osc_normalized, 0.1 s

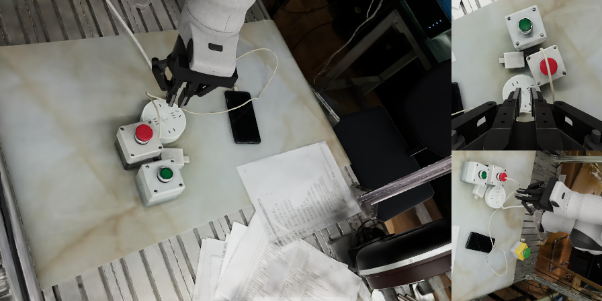R 507 -103 178, 10 -3 -99, -36 -93 -1, 14. Camera 810 -407 749, -26 51 -82, 40 83 39

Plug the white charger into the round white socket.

[0.025, 0.017, -0.022, -0.064, -0.037, -0.098, -0.22]
